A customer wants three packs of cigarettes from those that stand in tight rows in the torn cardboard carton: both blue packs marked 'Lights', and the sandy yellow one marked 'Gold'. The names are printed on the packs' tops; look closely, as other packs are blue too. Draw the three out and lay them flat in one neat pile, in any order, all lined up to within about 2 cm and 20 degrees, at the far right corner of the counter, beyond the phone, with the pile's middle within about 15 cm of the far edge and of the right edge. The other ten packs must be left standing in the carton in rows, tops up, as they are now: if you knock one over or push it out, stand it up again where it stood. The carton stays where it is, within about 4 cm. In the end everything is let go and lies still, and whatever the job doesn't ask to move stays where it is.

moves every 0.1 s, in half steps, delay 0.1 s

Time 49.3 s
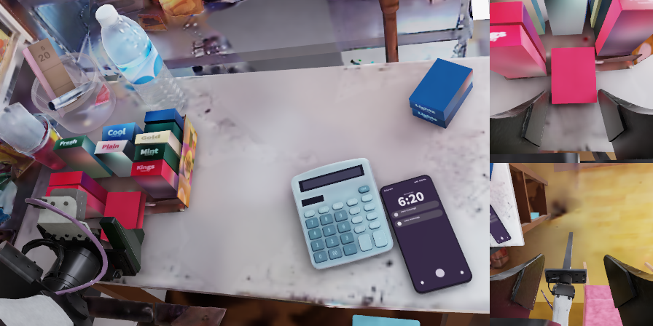C558 R598601302506589545599502484087 L399672321510543590599499489071

hold
hold
hold
L500500502500500500460
L500500500500500498460
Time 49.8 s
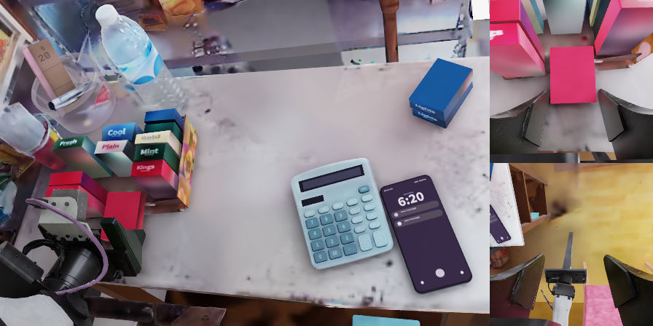C558 R598601302506589545599502484087 L399673321511543589599499489066

L500500500500500498460
L500498500500500500460
L500500502500500500460
L509506488484498493490
L518514473471498488490
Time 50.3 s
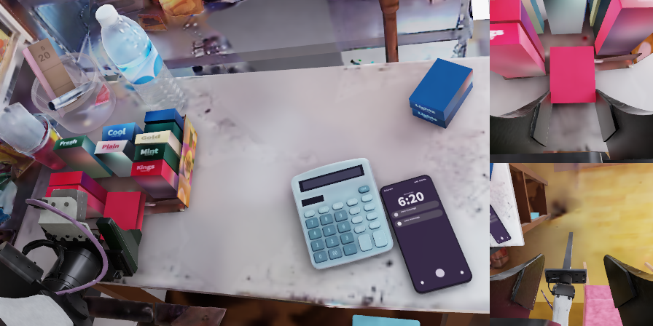C558 R598601302506589545599502484087 L399673321511543589599498489059

L517508467465498490490
L513502468461496493490
L511496467456498498490
L508490463451498501490
L505486460448498504490
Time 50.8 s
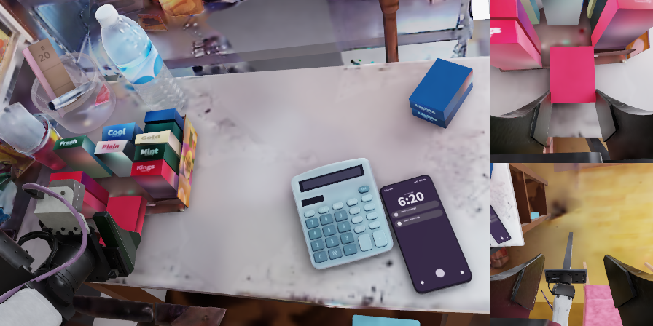C558 R598601302506589545599502484087 L400670318511556582599494490059

L504482456444498505490
L504482454442498505490
L504478454442498507490
L503476452443498509490
L505478450442498507490
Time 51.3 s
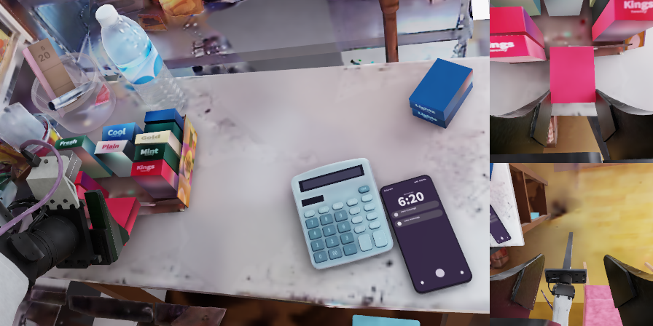C558 R598601302506589545599502484087 L399663316509575565599497490059

L504478448440496506490
L504476446440494506490
L512474444436492507490
L519472440434490507490
L543474439430488508490
